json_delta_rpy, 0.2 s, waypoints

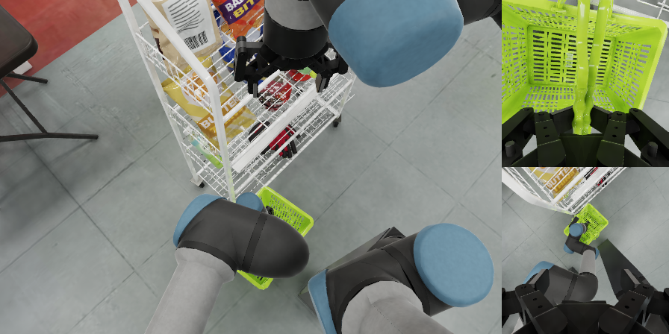R 332 -245 1194, -1 1 -100, -64 -77 0, 85. L 330 -232 318, -14 -13 -98, 25 -96 9, 0. Camera 152 1 1652, 26 -25 -93, -70 -71 -1

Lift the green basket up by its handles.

{"right": {"position": {"x": -0.1, "y": 0.0, "z": -0.1}}, "left": {"position": {"x": -0.3, "y": -0.1, "z": 0.6}, "rotation": {"roll": 0.1, "pitch": 0.5, "yaw": 0.0}}}
